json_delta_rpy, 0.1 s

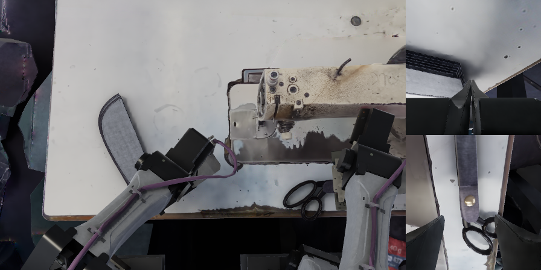R 176 -278 65, 1 -34 -94, -100 -1 0, 62. L 162 106 20, 10 8 -99, -82 -56 -13, 0. Camera 45 3 1059, 23 0 -97, -1 -100 0

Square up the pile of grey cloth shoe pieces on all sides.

{"left": {"position": {"x": 0.7, "y": 0.6, "z": 0.0}}}
